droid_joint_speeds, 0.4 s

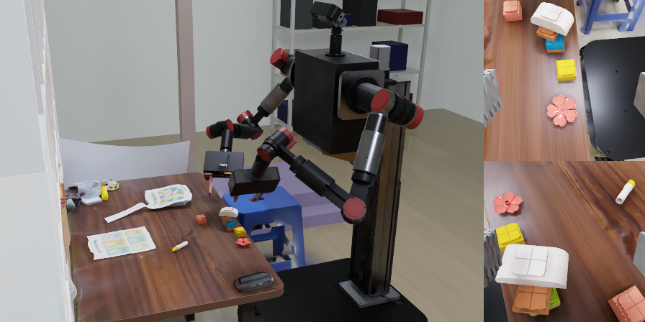R joints 124 -69 -127 -93 62 60 -31, 393 -56 126, 35 74 -58, 91 -42 1, 70. L joints -117 -70 129 -114 -65 86 38, 369 140 183, -7 -68 -73, -100 10 0, 69. Camera 946 1676 904, -32 -88 -34, -94 34 0

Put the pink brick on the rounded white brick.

[0.46, 0.00, -0.02, 0.24, 0.26, 0.47, -0.15, 0.24, 0.00, 0.00, 0.00, 0.00, 0.00, 0.00, 0.00, 0.02]
